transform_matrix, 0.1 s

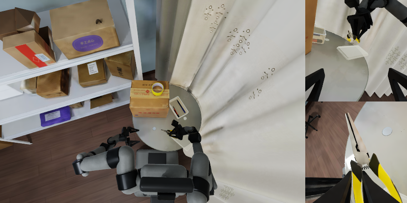R 262 -84 134, -11 77 -62, 82 -28 -50, 14. L 244 157 161, 11 -99 -3, -93 -12 35, 89. Camera 75 49 1333, 35 0 -94, 1 -100 0
right matrix: 0.559 0.821 -0.114 0.262 0.568 -0.278 0.774 -0.084 0.604 -0.498 -0.622 0.134; gripper: 0.014
left matrix: 0.356 -0.928 0.112 0.244 0.008 -0.117 -0.993 0.157 0.935 0.354 -0.034 0.161; gripper: 0.089

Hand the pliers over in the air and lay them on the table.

right matrix: 0.635 0.763 -0.122 0.258 0.402 -0.191 0.895 -0.028 0.660 -0.617 -0.428 0.165; gripper: 0.000
left matrix: 0.384 -0.908 0.167 0.231 0.236 -0.078 -0.968 0.150 0.893 0.411 0.185 0.143
